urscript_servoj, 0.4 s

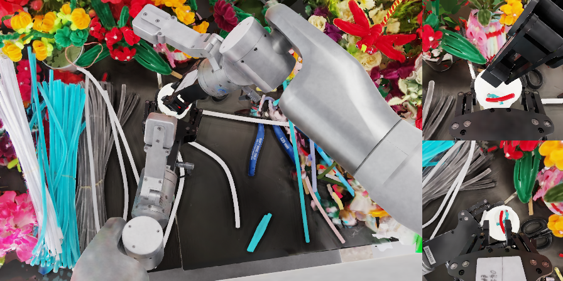R joints 22 7 -45 -71 11 57 23, 394 56 94, 13 46 -88, 75 -62 -21, 21. L joints 6 6 35 -52 -7 -28 11, 393 57 40, 91 -28 -31, -30 -95 0, 54. Camera 123 35 1035, 19 -3 -98, -14 -99 0
servoj([0.3910, 0.1180, -0.7872, -1.2311, 0.1902, 1.0005, 0.4098]) # right
rq_move(177) # right
servoj([0.1005, 0.0981, 0.6180, -0.9076, -0.1308, -0.4890, 0.1934]) # left
rq_move(58) # left

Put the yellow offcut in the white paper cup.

servoj([0.3926, 0.1212, -0.7872, -1.2327, 0.1895, 0.9980, 0.4085]) # right
rq_move(62) # left
